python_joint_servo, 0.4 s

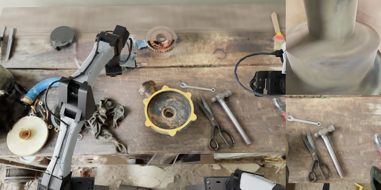R joints -13 78 98 -83 -7 -11, 279 -354 305, 46 2 -89, -1 -100 -2, 98. L joints -21 151 140 -74 -12 61, 502 159 23, 15 17 -97, -98 -13 -17, 59. Camera -3 9 870, 40 1 -92, 0 -100 -2
right.servo_j([-0.228, 1.353, 1.709, -1.457, -0.119, -0.187])
right.gripper.move(0.098)
left.servo_j([-0.359, 2.636, 2.448, -1.297, -0.212, 1.072])
left.gripper.move(0.059)

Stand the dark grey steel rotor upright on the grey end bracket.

left.servo_j([-0.351, 2.450, 2.261, -1.271, -0.178, 1.036])
left.gripper.move(0.018)
